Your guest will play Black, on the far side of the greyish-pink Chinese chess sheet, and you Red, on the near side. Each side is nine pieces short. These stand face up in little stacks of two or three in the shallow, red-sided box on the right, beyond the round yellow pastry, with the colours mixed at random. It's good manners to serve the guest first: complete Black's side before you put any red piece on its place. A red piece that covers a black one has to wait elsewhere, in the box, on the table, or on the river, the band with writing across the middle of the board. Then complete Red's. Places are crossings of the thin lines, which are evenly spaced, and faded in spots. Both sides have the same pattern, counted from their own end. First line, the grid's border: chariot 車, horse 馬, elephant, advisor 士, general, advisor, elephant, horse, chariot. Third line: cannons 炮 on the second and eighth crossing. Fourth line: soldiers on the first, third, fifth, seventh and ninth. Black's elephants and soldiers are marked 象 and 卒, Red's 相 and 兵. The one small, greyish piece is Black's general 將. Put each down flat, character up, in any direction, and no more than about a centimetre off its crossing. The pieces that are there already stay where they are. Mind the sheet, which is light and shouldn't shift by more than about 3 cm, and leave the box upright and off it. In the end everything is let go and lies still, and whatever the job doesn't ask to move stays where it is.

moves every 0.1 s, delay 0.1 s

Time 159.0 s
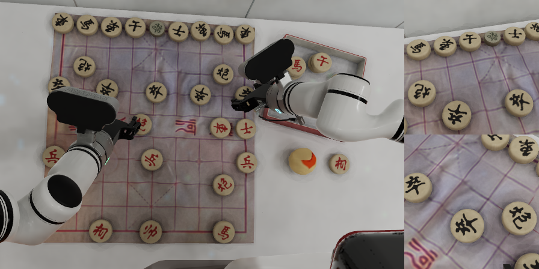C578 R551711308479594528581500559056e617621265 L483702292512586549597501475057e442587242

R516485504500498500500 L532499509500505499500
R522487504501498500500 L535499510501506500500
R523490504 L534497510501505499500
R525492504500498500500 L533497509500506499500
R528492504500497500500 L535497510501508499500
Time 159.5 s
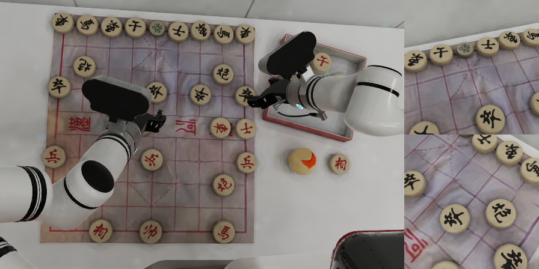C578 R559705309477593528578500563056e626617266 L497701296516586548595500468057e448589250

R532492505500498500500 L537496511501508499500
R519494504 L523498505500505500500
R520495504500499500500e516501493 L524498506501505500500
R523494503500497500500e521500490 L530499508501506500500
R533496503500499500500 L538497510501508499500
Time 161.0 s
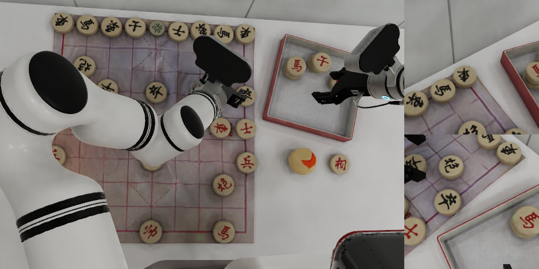C578 R593701311473593524567500574056e652611256 L539699310532584544580500440057e476589270

R520500503500497500500 L531504507500507500500
R525501503500499500500e508502490 L535503507500509499500
R523501503500497500500e508504490 L536504505500510499500
R525504501499496500500 L536505507501510499500
R518502501 L528504503500508499500
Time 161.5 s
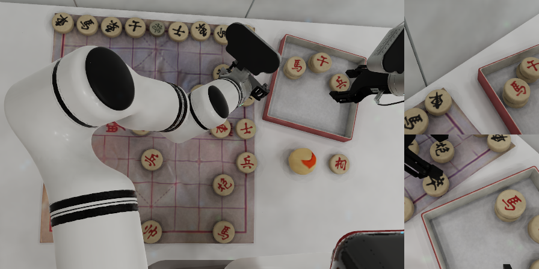C578 R603702313472593522562500579056e656611252 L554701316538583541572500431057e486591273

R516502502500499500500 L525505501500507499500
R515502502501497500500 L524505503500508500500
R515502502500498500500 L521505501500508500500
R511502502 L518505500500506499500
R509503501500499500500 L515506500500504499500
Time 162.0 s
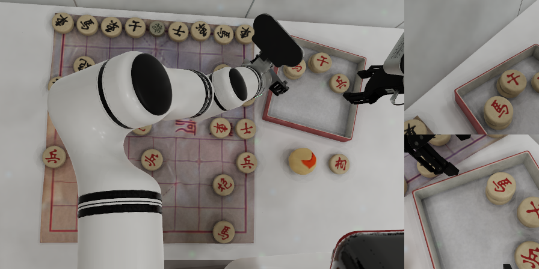C578 R610704313471593521558500581056e658611250 L565702319544582536563500423057e494594273

R508503501 L512507499500504500500
R505502501500499501500 L510506499500503500500
R503503501 L507506499
R502504501 L506506498
R501504501 L505507498499502500500
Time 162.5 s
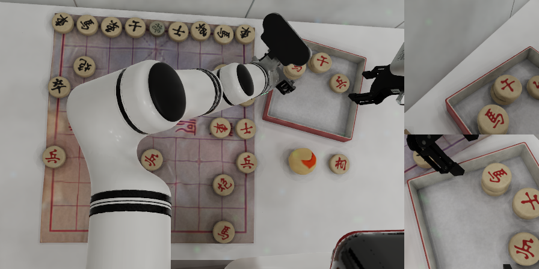C578 R614706313470593520556500583056e658612250 L569705320546582535560500420057e498597273

R501504501 L504508498
R501503501 L503507498
L503504497
L502502498
hold
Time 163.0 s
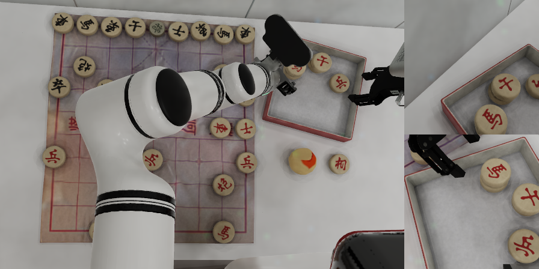C578 R615708313470593520556501583056e657613250 L571707320546582534559500419057e500600272

L501501498
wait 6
R494502504 L507499504
R488504508 L513498509
R483507510 L519497512
R485509509 L519500510
R489508506 L516501505
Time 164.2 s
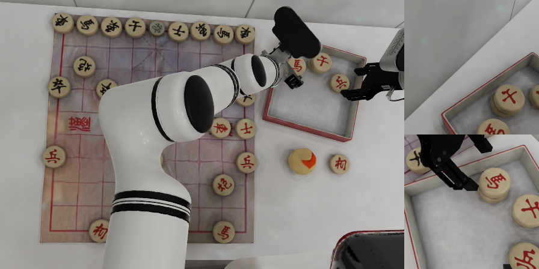C578 R610710317470593520557501582056e653615253 L575707324546582534559500419057e506601272

R492508504 L512504502
R495509502 L510505504
R496508501 L508505503
R497506501 L507505500
R498506501 L504506500
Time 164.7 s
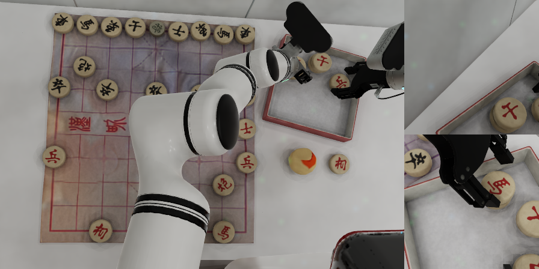C578 R607714318470593520557501582056e649617255 L580709327546582534559500419057e512605269

R499506500 L502507500
R499507500 L501508499
R499507500 L500508499
R499504499 L500506499
L500503498
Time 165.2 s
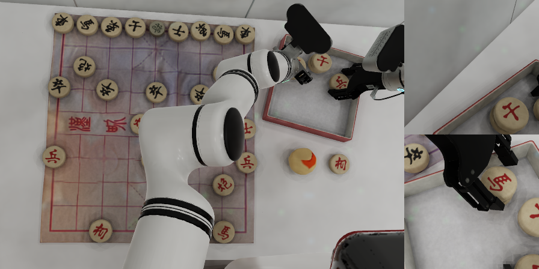C578 R607717319470593520557501582056e647619255 L581711327546582534559500419057e515609267

hold
hold
L498499503
L498499503
L499499502
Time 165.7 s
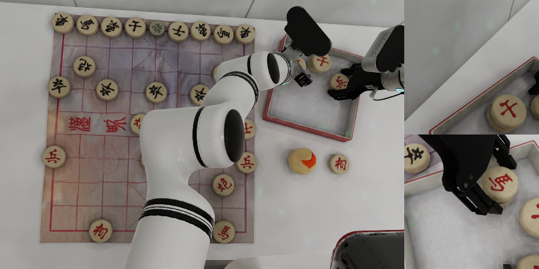C578 R607717318470593520557501582056e647619255 L581712326546582533559500419057e515610267

hold
hold
R500500501500499499481 L500500501500500500481
R500500500500499499481 L500500501500500500481
R499500500500500500488 L500501499500500500488
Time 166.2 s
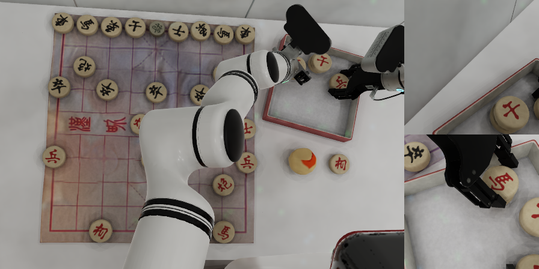C578 R607717319470593520556500583047e647619255 L581712327546582534559500419047e515610267

R500500500500500500493 L501501497500501500493
R501500500500500500493 L500501498500501500493
R500500500500500500493 L500501499500500500493
R500498500 L499495499
R500495500 L499490499
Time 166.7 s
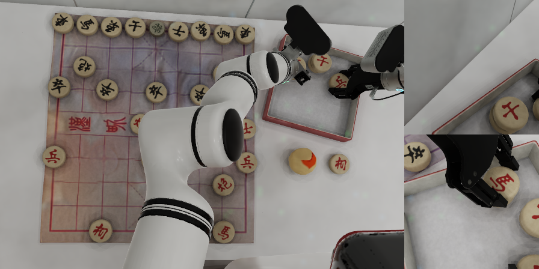C578 R607717318470593520556500583045e647618255 L581712327547582534559500419045e514609267

R502487500 L500482504
R503481501 L499476508
R504475502 L499477507
R503471502 L499479507
R502481503 L499487506
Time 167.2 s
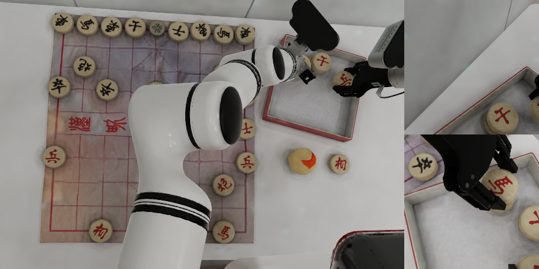C578 R606709318470593519556501583045e650615255 L581704326547582533558499419045e512600270

R502493503 L499494505
R501498501 L500498502
R501498501 L500499502
R501498501 L500498503
L500498503
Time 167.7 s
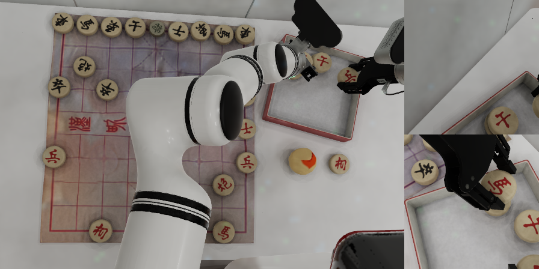C578 R607705318470593520556500583045e652613255 L581702326547582534558500419045e512597271

hold
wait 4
R494500497500500500504 L491500494500500500504
R489500494 L483501487
R485502491 L474501485
R485502490 L470499485
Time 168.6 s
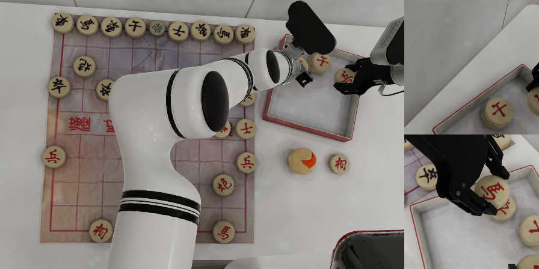C578 R604704317470593520556500583045e652612255 L578702322547582533558500418045e506596272

R485502489 L470499486
R483502488500498500500 L470499486
R480502487 L469499483500500500500
R478501486 L468499482
R486501490500498500500 L479499491
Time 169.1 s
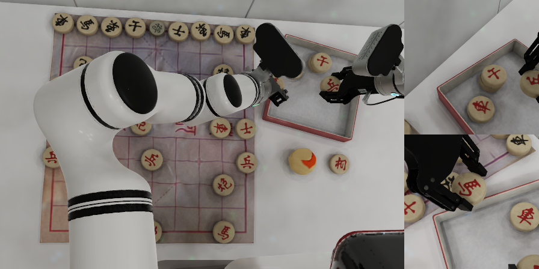C578 R595704312470593520556500583045e652613255 L563702311547582532557499418045e489594273

R485500491 L479499490
R481500489500498500500 L475498484
R475500486500497500500 L469500480500500500500
R485501490 L479499490
R485500490 L479500489
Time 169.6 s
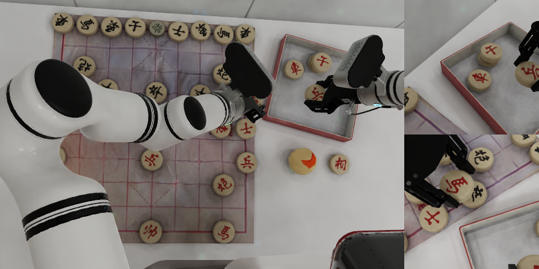C578 R586704307469593520554500584045e650614256 L552701303547582532557499418045e475593269

R481500488500498500500 L475498484
R475500486500496500500e489511502 L469500479500500500500
R485501491e491510500 L479499490
R483500490 L479500488e483497489
R481501488 L475499482e477497484
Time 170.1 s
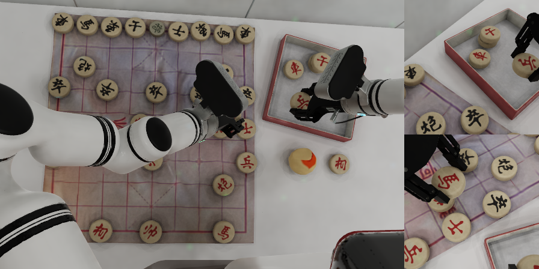C578 R578703302469593519552499586045e646617257 L541701295548582532557499418045e463594263

R475500485499497500500 L469500479501502501500
R484500490 L479500489
R484501490 L480501487
R481502488500499500500 L477500481
R475501485500497501500 L469502476
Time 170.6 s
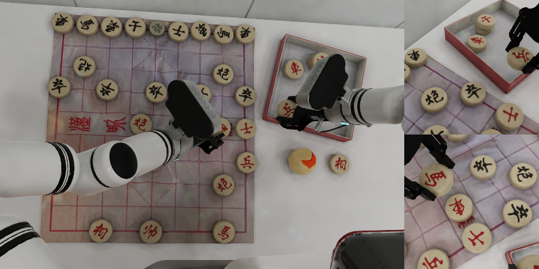C578 R569703297469593518551500586045e642619259 L529700287548581532555501417045e452593254

R484501490 L479501486
R484502490 L479502485
R480503488500498499500 L476500482500501500500
R474503484500497500500 L469504475
R483502489e488510498 L479503484
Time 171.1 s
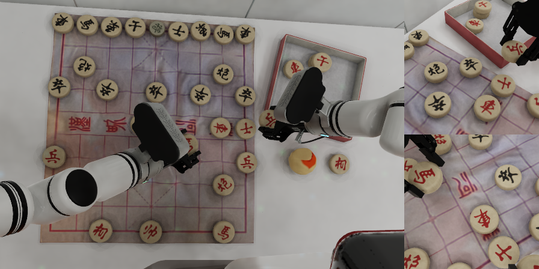C578 R560703292469593518549500587045e636622260 L517700278548581532555501416045e441594239

R484502490e487511497 L479504482
R481503488499499500500 L475502481500501500500
R476503484499497500500 L467507473
R484503490 L479505480
R484503490 L480505480
